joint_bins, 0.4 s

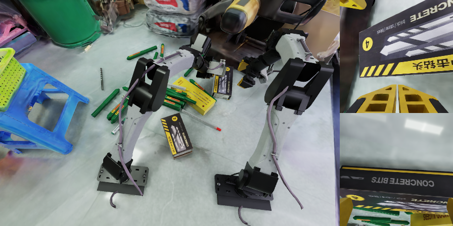R joints -13 145 135 -77 -26 85, 501 -271 71, 13 42 -90, -99 14 -8, 94. L joints -29 143 121 -29 25 76, 513 -134 78, 31 -64 -70, -82 20 -54, 0. Camera -31 10 618, 47 9 -88, 10 -99 -5

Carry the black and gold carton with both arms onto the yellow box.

128 133 121 140 128 131 255 128 136 127 136 127 130 0
